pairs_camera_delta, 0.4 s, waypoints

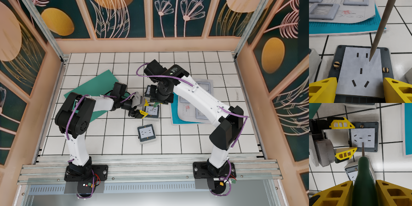R 14 -11 839, -19 33 93, 97 17 14, 24. L -45 34 993, 90 24 36, -4 87 -49, 51. Camera 933, 0 -49 -87

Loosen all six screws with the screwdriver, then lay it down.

R: position x=+7 y=+8 z=-13 rotation rx=+2.0 ry=+3.1 rz=+1.2 grip=-24 | L: position x=-9 y=+16 z=+16 rotation rx=-3.5 ry=-4.9 rz=+0.4 grip=-6
